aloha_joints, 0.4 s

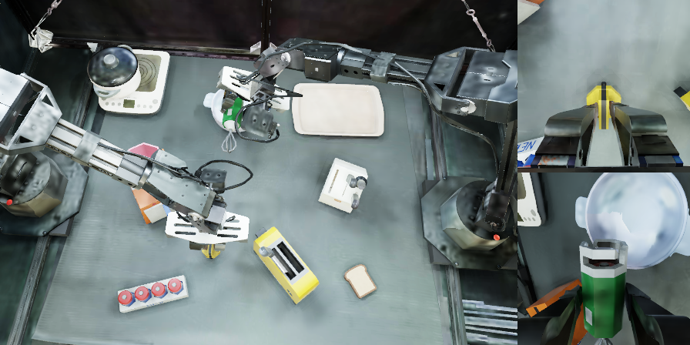R joints -25 23 -4 21 46 -125, 181 53 116, -6 49 -87, -3 -87 -49, 38. L joints -12 19 13 -2 57 -103, -98 75 41, -2 0 -100, 2 -100 0, 10. Camera -305 -25 877, 41 1 -91, 7 -100 2
[-0.214, 0.340, 0.230, -0.027, 0.998, -1.799, 0.16, -0.436, 0.403, -0.068, 0.369, 0.806, -2.175, 0.63]

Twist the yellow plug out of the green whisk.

[-0.212, 0.337, 0.226, -0.030, 1.001, -1.794, 0.51, -0.436, 0.403, -0.068, 0.369, 0.806, -2.175, 0.00]
